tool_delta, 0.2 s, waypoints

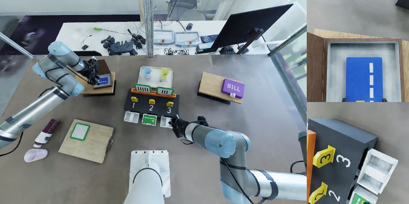R 97 600 96, -36 87 35, 15 42 -89, 0. L -433 676 430, 13 99 2, 19 0 -98, 53. Camera 802, -1 94 35, 100 1 0

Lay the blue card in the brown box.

R500500500500500500499 L504499469501500501511
